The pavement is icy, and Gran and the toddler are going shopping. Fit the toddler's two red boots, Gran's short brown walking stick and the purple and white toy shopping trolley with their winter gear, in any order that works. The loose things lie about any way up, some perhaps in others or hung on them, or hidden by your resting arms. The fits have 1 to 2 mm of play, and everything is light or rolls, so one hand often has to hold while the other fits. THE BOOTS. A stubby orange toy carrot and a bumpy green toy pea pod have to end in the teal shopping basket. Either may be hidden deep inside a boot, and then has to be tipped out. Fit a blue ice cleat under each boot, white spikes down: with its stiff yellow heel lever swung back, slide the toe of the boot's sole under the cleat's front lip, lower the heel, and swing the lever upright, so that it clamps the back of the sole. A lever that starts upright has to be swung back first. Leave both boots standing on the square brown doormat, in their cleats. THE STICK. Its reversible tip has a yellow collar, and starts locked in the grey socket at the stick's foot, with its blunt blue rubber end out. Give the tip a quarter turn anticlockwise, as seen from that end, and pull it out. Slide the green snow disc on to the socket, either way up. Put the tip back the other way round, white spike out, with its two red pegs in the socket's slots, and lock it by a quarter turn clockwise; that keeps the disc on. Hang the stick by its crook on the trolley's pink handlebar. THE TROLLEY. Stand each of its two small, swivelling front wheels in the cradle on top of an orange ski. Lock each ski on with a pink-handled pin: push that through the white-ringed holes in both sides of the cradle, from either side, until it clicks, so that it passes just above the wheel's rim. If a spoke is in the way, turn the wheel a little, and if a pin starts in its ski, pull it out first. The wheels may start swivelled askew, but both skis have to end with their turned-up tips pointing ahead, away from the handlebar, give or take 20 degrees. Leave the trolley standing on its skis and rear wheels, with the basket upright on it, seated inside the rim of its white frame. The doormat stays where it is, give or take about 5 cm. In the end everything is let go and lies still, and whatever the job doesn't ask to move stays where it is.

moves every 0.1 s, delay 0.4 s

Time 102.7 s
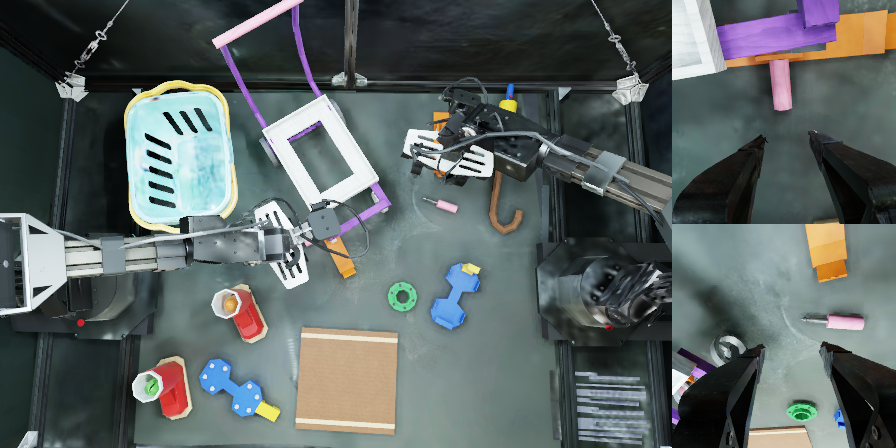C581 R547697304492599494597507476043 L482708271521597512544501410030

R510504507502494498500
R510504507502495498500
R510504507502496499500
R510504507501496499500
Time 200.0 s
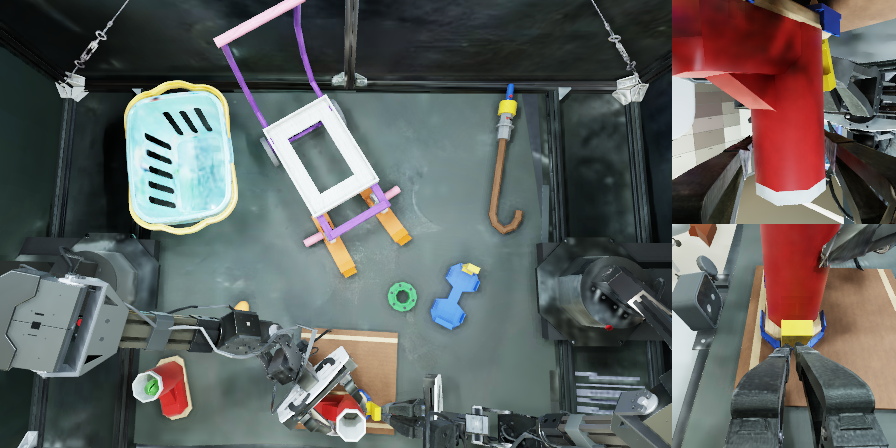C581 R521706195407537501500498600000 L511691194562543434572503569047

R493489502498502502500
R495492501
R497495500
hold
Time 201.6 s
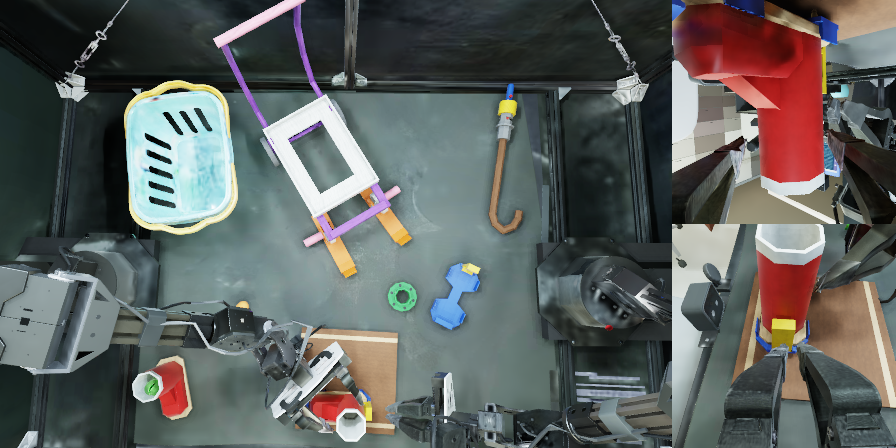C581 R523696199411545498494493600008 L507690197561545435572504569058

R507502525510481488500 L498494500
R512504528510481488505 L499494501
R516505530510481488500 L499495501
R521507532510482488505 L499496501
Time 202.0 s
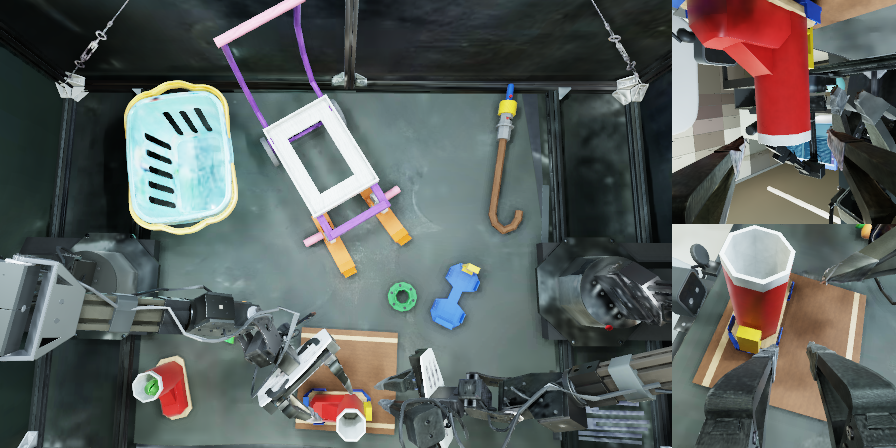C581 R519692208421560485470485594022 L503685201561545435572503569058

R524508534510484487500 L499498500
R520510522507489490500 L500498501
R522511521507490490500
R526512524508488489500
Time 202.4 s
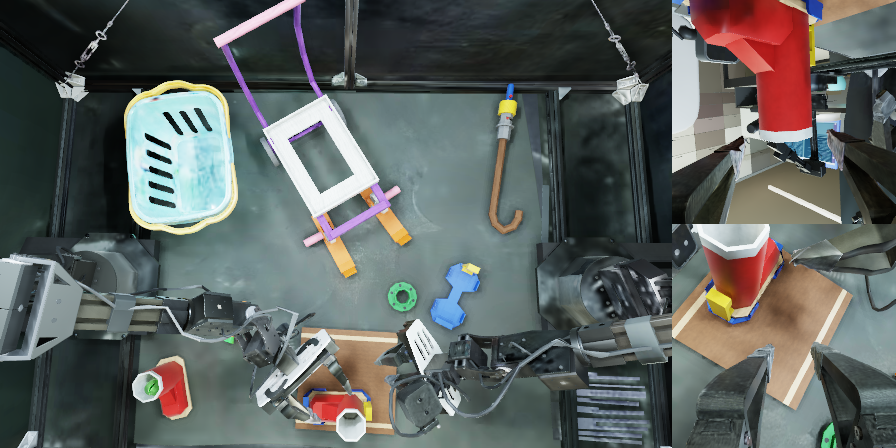C581 R522690219432570476448478583029 L503684201561544434572503569058

R525511524507490489500
R527511526507491488506
R531511525507491487506
R531511526507491487500
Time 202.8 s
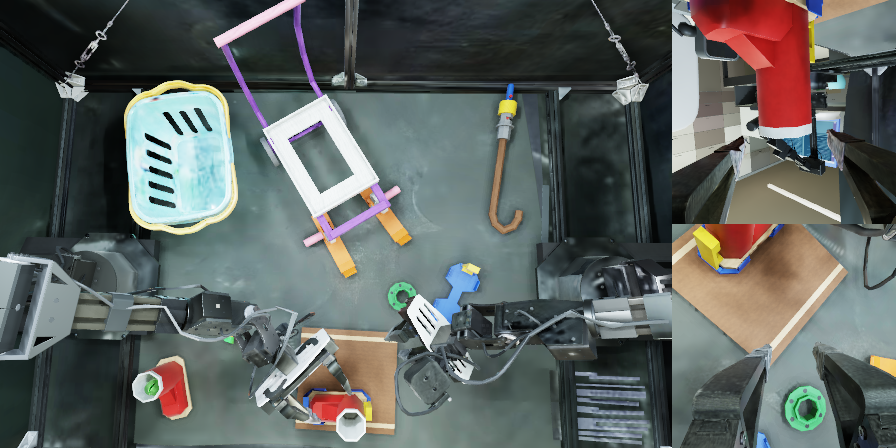C581 R528690228442578474435475572030 L503683202561544434572503569058

R533511527506492487500
R536511526505492486500
R537510526505492485500
R528510516503495489500
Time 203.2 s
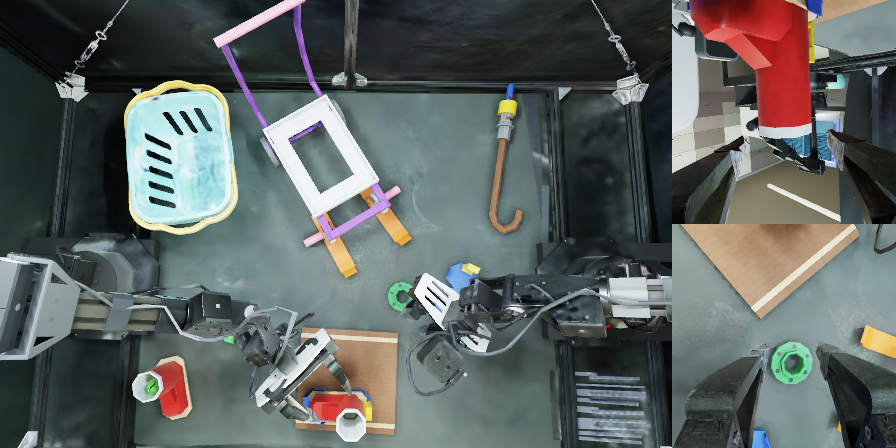C581 R536690239453585477425476562036 L503683202561544434572503569058

R528509515503495489505
R533508516503494487505
R537508520503495485500
R530508515502496488500
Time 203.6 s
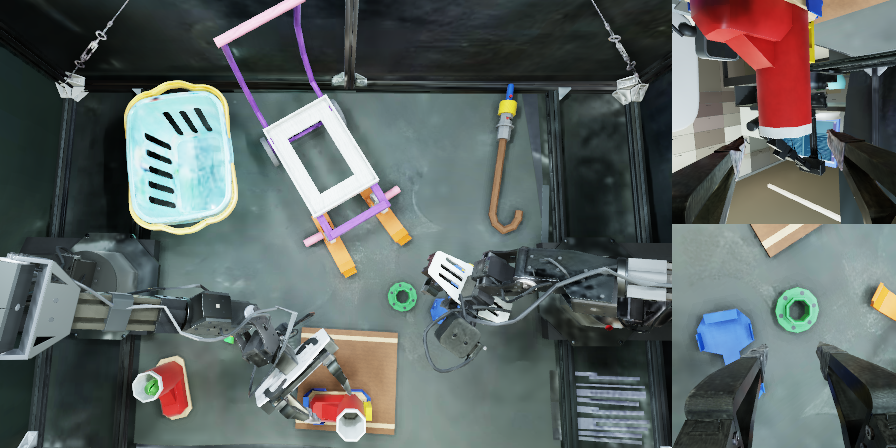C581 R545690249465592480418480554036 L503684202561544434572503569058

R526507510501497489500
R525508508500497490500
R524508506500497490500
R521507505499499491500
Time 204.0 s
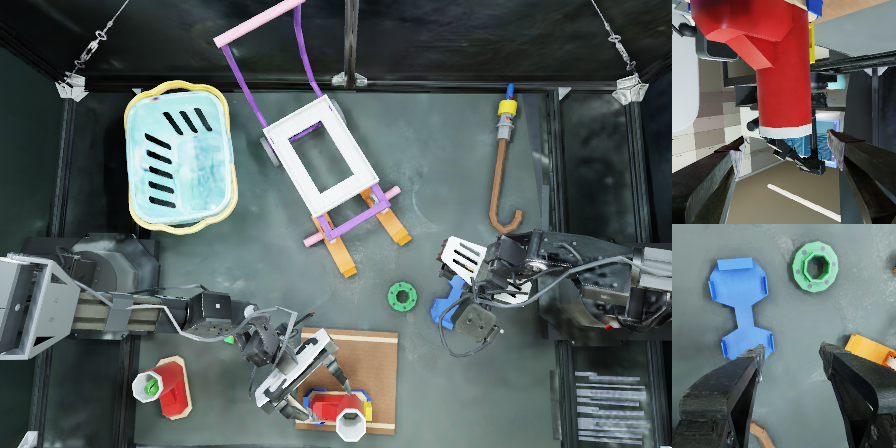C581 R554690256475596484413486548040 L503684202561544434572503569058

R519507502499498491500
R516508501499498492500
R514508500498499493500
R513508500498499493500
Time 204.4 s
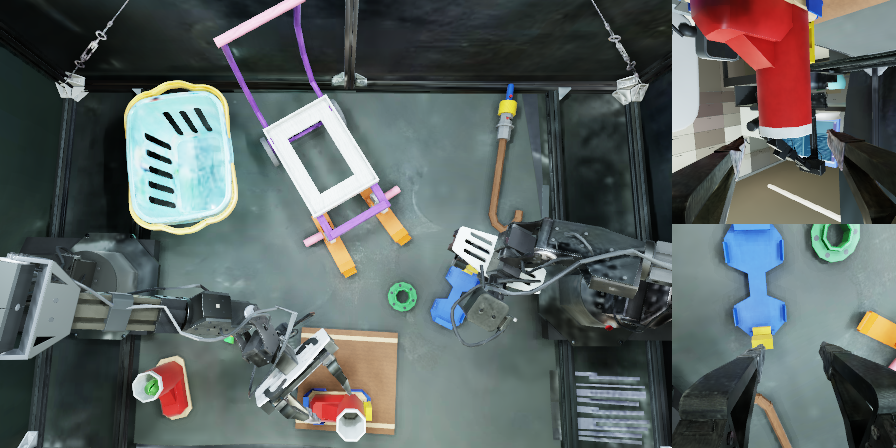C581 R560690260482597486411490545040 L503684202561544434572503569058

R513508499498499493500
R512507499498499494500
R512507499498499494500
R510508498498499494500
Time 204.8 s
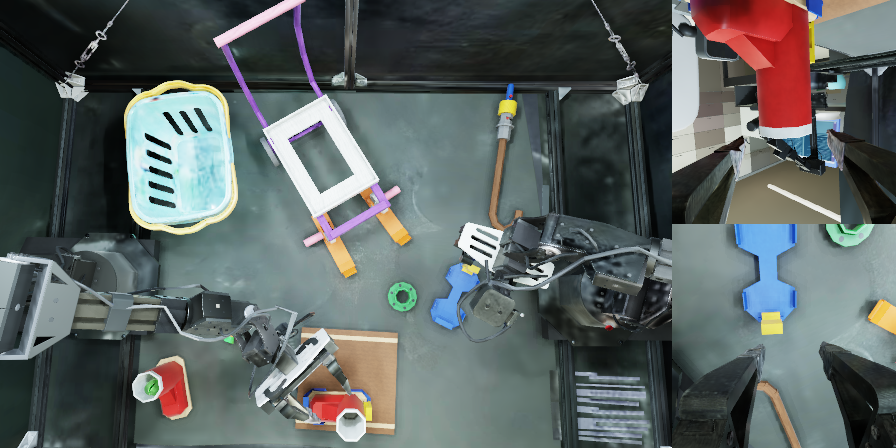C581 R563690262486598487411493544040 L503684202561544434572503569058

R508508496498499495500
R506508494498499496500
R506508495498500495500
R507509494497500495500
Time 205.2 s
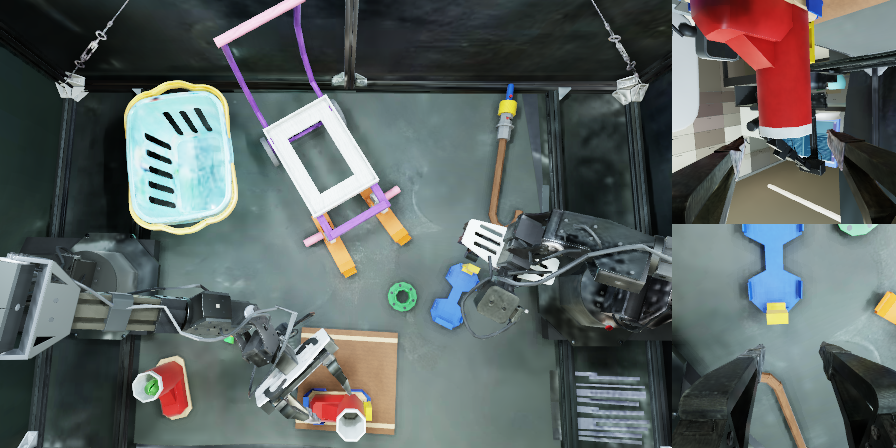C581 R565689263488598488410494544040 L503684202561544434572503569058

R506509494497500495500
R504507495498500496500
R503505496498499497500
R502503497
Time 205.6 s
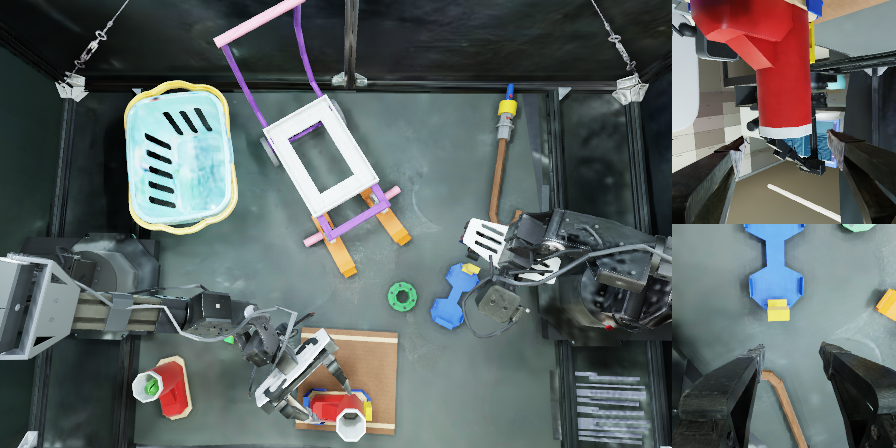C581 R566689264488599488410495543040 L503684202561544434572503569058

R501502498
hold
hold
hold
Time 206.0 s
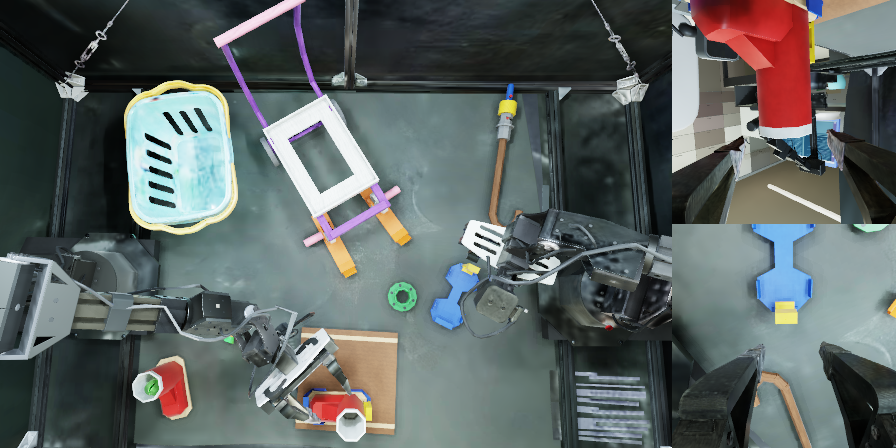C581 R567691263491599486410498544040 L503684202561544434572503569058

hold
R498510498
R498519496
R498520496
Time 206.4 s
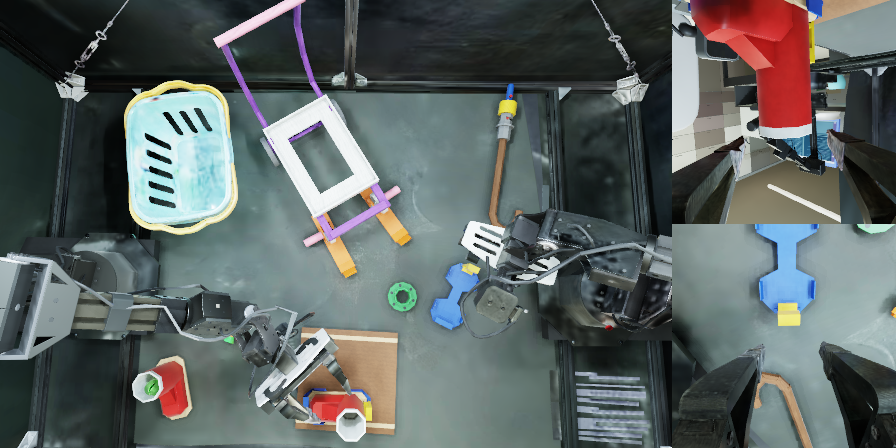C581 R567691262492599485410499543040 L503684202561544434572503569058

R499517497
R499515498
R499513498
R500509499
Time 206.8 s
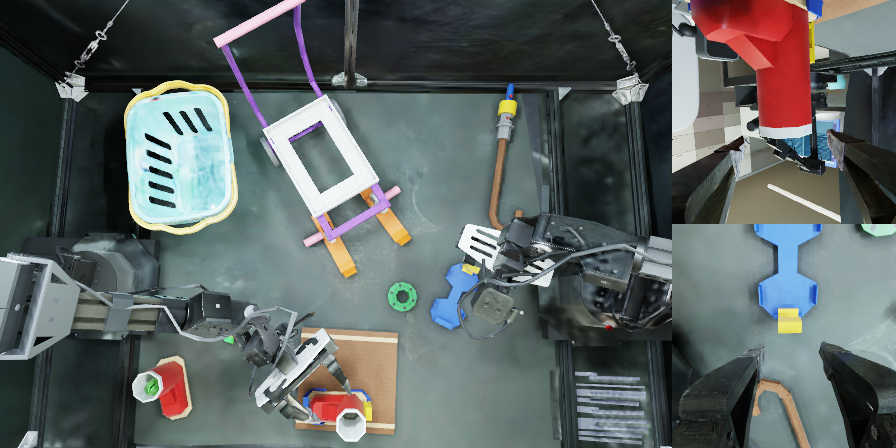C581 R566696261492599485410499543040 L503684202561544434572503569058

R500507499
R500507499
R499507499
R500507499
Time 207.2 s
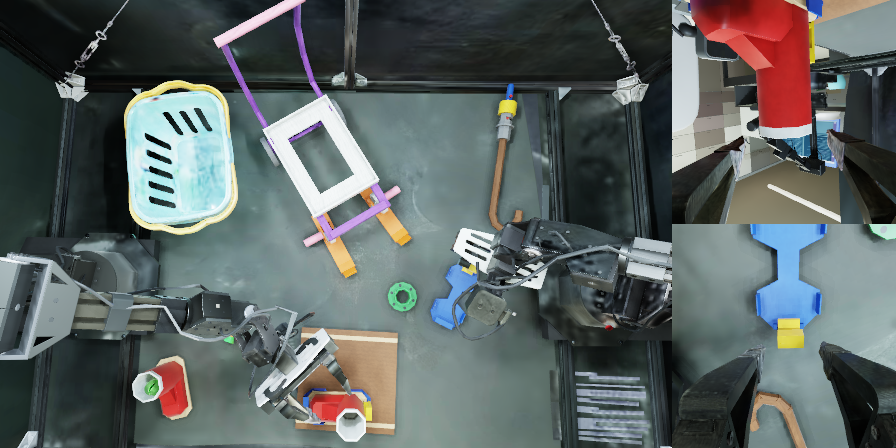C581 R566701261492599485410499543040 L503684202561544434572503569058

R500508499
R500506499
R499503500
hold
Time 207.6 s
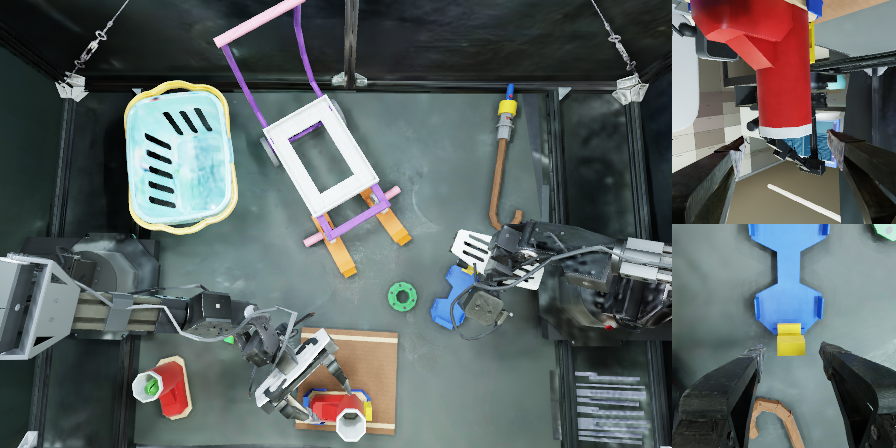C581 R566703260492599485410499543040 L503684202561544434572503569058

hold
hold
hold
hold
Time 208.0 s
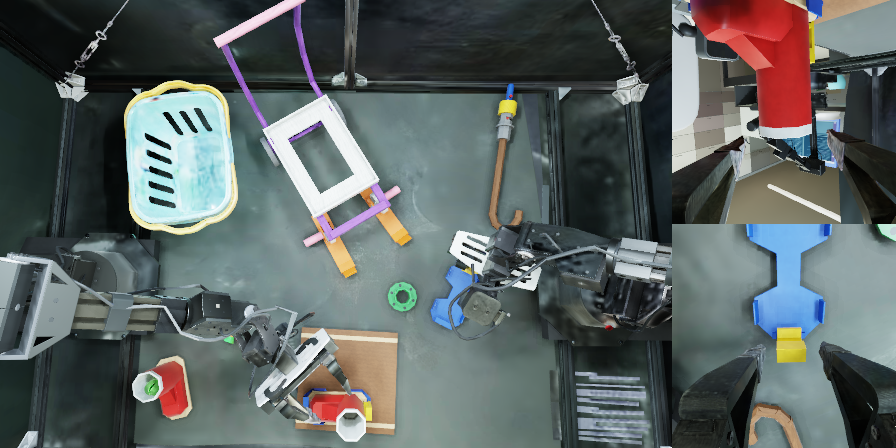C581 R566704260492599485410499543040 L503684202561544434572503569058

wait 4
R501500500500501500460
R501500500500501500460
R500499500500501500474
R499499500500500500479
R499499500500501500479
R499499501500501500479
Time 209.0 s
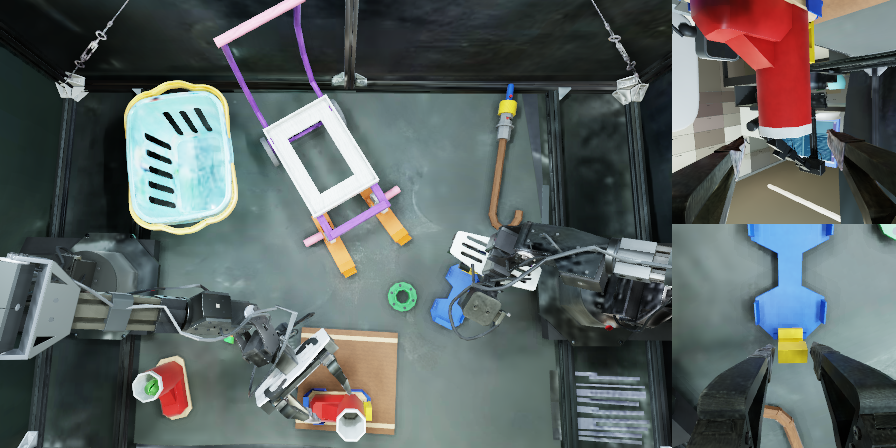C581 R566705260492599485410499543022 L503684202561544434572503569058

hold
hold
hold
hold
hold
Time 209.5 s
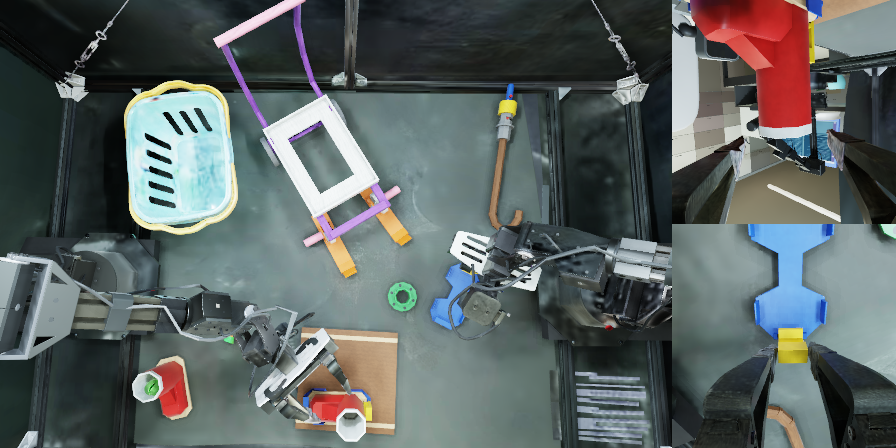C581 R566705260493599485410500544022 L503684202561544434572503569058

R498487501502498500490 L500496514501497500500
R497474502503495500490 L500490528500495499500
R496470501504494501490 L500489534500494499500
R493476503506491501490 L498489537500493500492
R491482504508489500490 L495489537500493500492
R491486505508488500490 L495490534500494499495
R489487505508488501490 L493491535500493500494
R488488505509487501490 L491491536500492500495
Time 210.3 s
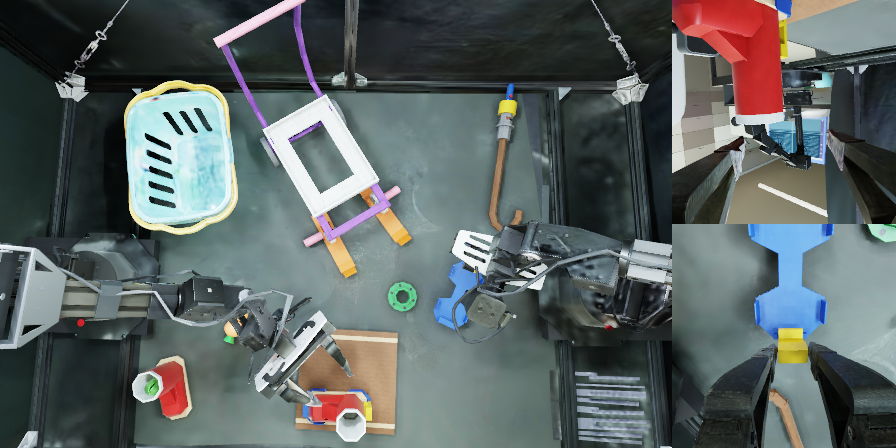C581 R565697261494599489407499538022 L503680212566544439567503574055

R488489504509487501490 L491492534501493500500
R487489504509487501490 L489493534500493500494
R486488505510487501490 L487493535500492500494
R486489504509487500490 L487494532500493501500
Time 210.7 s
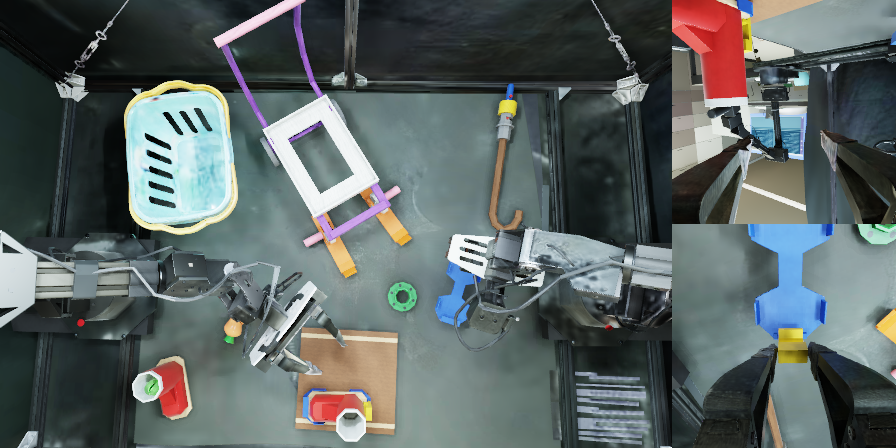C581 R562693263495600498403496525022 L501676225572543445560502580046

R483487503511486500490 L492498519500496501500
R480484504513484501490 L496500506
R477480503514483502490 L498502500
R475478503515483502490 L499503499
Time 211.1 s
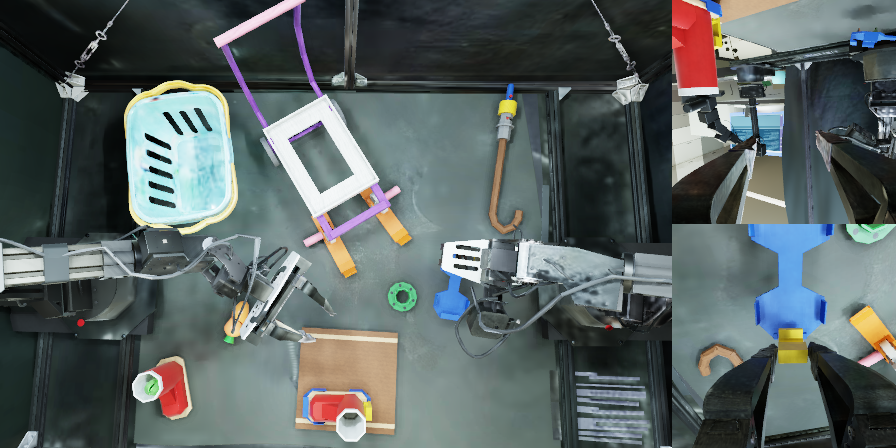C581 R558689264494599508401493510022 L497673238577543453552502586041

R474477501515482502490 L500503499
R473475500516482503490 L499504499
R472473499516483504490 L500503499
R471471497516484504490 L500502499
